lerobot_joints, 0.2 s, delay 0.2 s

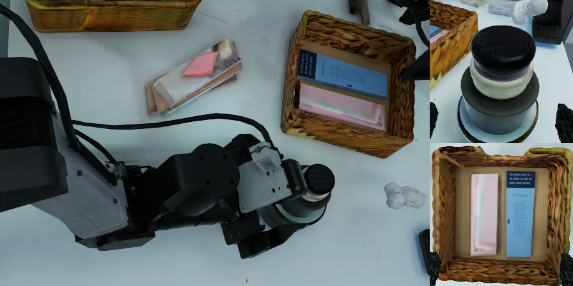R joints 19 84 71 -65 -18 -55, 260 -253 166, 9 35 -93, 97 -25 0, 93. L joints -81 108 38 51 -1 0, 76 -67 96, 16 -94 -32, -99 -17 0, 93. Camera -123 198 733, 37 -25 -89, -10 -97 23
{"right_j1.pos": 19.4, "right_j2.pos": 83.7, "right_j3.pos": 71.3, "right_j4.pos": -65.2, "right_j5.pos": -17.6, "right_j6.pos": -54.8, "right_grip.pos": 99, "left_j1.pos": -80.7, "left_j2.pos": 107.9, "left_j3.pos": 38.2, "left_j4.pos": 51.4, "left_j5.pos": -1.0, "left_j6.pos": 0.5, "left_grip.pos": 99}

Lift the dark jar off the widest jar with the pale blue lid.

{"right_j1.pos": 19.4, "right_j2.pos": 83.7, "right_j3.pos": 71.3, "right_j4.pos": -65.2, "right_j5.pos": -17.6, "right_j6.pos": -54.8, "right_grip.pos": 100, "left_j1.pos": -80.5, "left_j2.pos": 112.5, "left_j3.pos": 42.2, "left_j4.pos": 53.7, "left_j5.pos": -0.3, "left_j6.pos": 1.0, "left_grip.pos": 99}
